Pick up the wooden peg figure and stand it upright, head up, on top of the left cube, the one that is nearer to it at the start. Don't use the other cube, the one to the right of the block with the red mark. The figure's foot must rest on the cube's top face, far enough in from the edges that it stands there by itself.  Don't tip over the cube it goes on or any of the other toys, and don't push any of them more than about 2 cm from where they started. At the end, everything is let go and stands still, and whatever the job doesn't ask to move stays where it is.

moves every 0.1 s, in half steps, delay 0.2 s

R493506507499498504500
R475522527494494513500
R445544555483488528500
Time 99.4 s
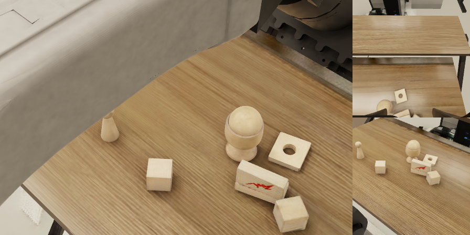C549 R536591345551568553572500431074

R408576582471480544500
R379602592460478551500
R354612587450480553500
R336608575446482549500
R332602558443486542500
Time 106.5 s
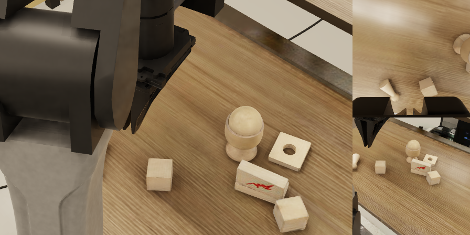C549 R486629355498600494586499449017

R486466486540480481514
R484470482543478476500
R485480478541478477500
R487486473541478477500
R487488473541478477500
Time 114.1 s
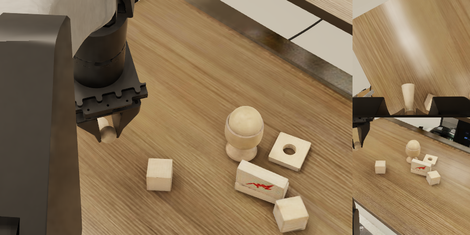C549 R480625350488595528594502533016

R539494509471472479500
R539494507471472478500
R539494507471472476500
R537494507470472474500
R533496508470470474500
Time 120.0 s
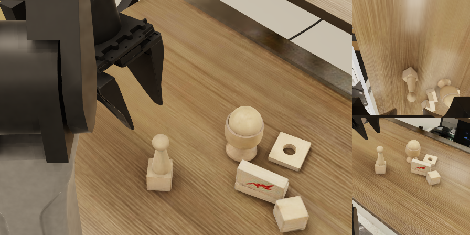C549 R490617352517598487567498574043

hold
hold
hold
hold
hold
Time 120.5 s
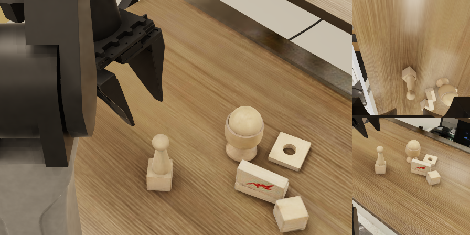C549 R490616352517598488566497575043

hold
hold
hold
hold
hold
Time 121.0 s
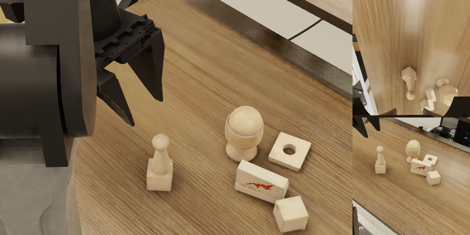C549 R490616352517598488566497575043

hold
hold
hold
hold
hold
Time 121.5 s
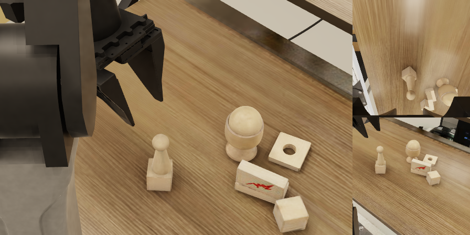C549 R490616352517598488566497575043

done
